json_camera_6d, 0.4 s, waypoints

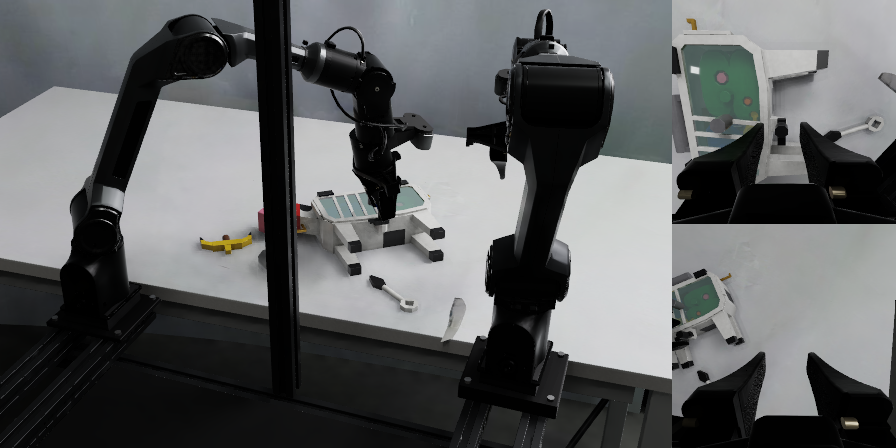R 269 -80 1285, 7 54 84, 99 7 -13, 44. L 74 -31 1391, 20 83 53, 29 46 -84, 37. Camera 740, 0 -87 -49
{"right": {"position": [0.269, -0.080, 1.285], "rotation": [0.128, -0.836, 0.533, 0.989, 0.068, -0.130], "gripper": 0.044}, "left": {"position": [0.074, -0.031, 1.391], "rotation": [0.936, -0.318, 0.150, 0.292, 0.463, -0.837], "gripper": 0.037}}

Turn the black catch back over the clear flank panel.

{"right": {"position": [0.269, -0.080, 1.285], "rotation": [0.128, -0.836, 0.533, 0.989, 0.069, -0.130], "gripper": 0.043}, "left": {"position": [0.073, -0.023, 1.395], "rotation": [0.939, -0.304, 0.159, 0.291, 0.462, -0.838], "gripper": 0.038}}
